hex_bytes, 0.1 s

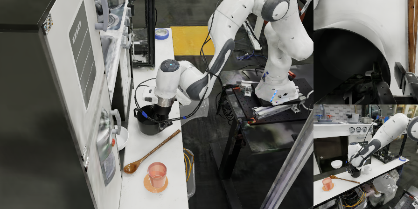R 5 1007 877, -12 99 0, 57 7 -82, 26. Camera 1069, 0 70 71, 100 0 0

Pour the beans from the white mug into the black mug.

8027FF7FA8008008007C1
